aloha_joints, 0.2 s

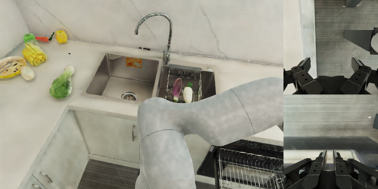R joints -159 62 -18 -108 71 152 -11, -525 -243 43, 1 -17 -98, 100 0 1, 14. L joints 0 -40 0 -153 -1 112 44, 329 249 542, -1 -1 -100, -100 -2 1, 85. Camera 4 -4 1006, 13 -67 -73, -98 -20 1
[0.002, -0.700, 0.000, -2.664, -0.010, 1.948, 0.772, 1.00, -2.782, 1.076, -0.317, -1.883, 1.233, 2.657, -0.189, 0.17]

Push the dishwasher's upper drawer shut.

[0.002, -0.700, 0.000, -2.664, -0.010, 1.948, 0.772, 1.00, -2.689, 1.097, -0.368, -1.878, 1.314, 2.632, -0.194, 0.00]
